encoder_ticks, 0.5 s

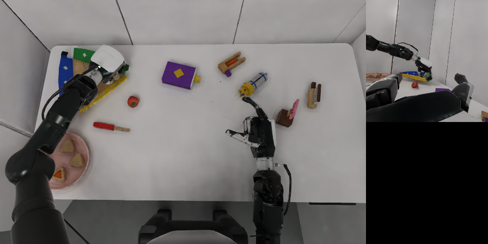R joints 11 2 -2 -15 12 3 5, 397 -149 150, 42 86 28, 88 -46 11, 96, tips -15 93 172, -13 213 166, -14 119 104, -35 126 109, -55 129 106. L joints -49 39 -53 32 48 -7 -16, 604 254 45, 14 21 -97, 82 -57 0, 29, tips 3 124 174, 1 176 171, 10 120 106, 31 124 110, 49 127 105. Camera 150 -7 849, 32 2 -95, -2 -100 -3
2172,2068,2024,1881,2183,2077,2101,96,-15,93,172,-13,213,166,-14,119,104,-35,126,109,-55,129,106,1486,2488,1445,2412,2593,1971,1866,29,3,124,174,1,176,171,10,120,106,31,124,110,49,127,105

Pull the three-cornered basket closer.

2172,2068,2024,1881,2183,2077,2101,96,-15,93,172,-13,213,166,-14,119,104,-35,126,109,-55,129,106,1468,2535,1469,2290,2556,2009,1762,0,3,124,174,1,176,171,10,120,106,31,124,110,49,127,105
